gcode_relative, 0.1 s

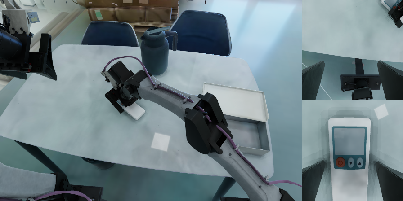R 385 173 18, 35 44 -83, 78 -63 0, 86. L 277 360 310, 48 0 -88, 0 -100 0, 87. Camera -20 8 625, 57 7 -82, 7 -100 -4

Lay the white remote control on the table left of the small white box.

T1 G91 G1 X-2.5 Y-3.0 Z12.4 A0.8 B-0.5 C-0.1 S87.0
